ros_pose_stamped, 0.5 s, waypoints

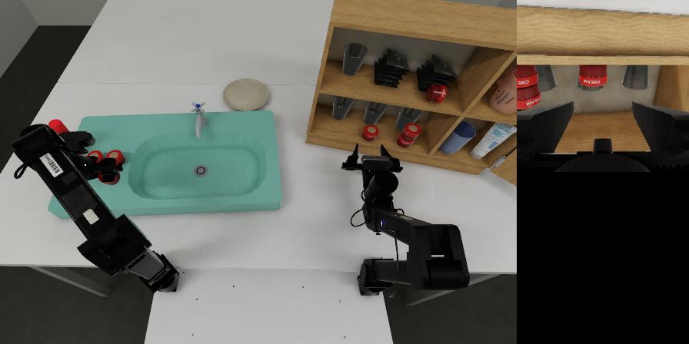R 375 -314 111, 99 -10 3, 10 99 -3, 73. L 222 445 175, 39 -8 -91, 1 100 -9, 48. Camera -193 29 837, 54 1 -84, 1 -100 0
right_pose: {position: {x: 0.3749, y: -0.3136, z: 0.1107}, orientation: {x: 0.024, y: 0.697, z: -0.046, w: 0.716}}
right_gripper: {position: 0.0731}
left_pose: {position: {x: 0.2218, y: 0.4453, z: 0.1749}, orientation: {x: -0.002, y: 0.979, z: -0.043, w: 0.202}}
left_gripper: {position: 0.0478}

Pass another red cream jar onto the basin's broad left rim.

right_pose: {position: {x: 0.3931, y: -0.3293, z: 0.1007}, orientation: {x: 0.049, y: 0.706, z: -0.047, w: 0.705}}
right_gripper: {position: 0.0741}
left_pose: {position: {x: 0.2076, y: 0.5852, z: 0.1383}, orientation: {x: -0.128, y: 0.985, z: -0.008, w: 0.117}}
left_gripper: {position: 0.0344}
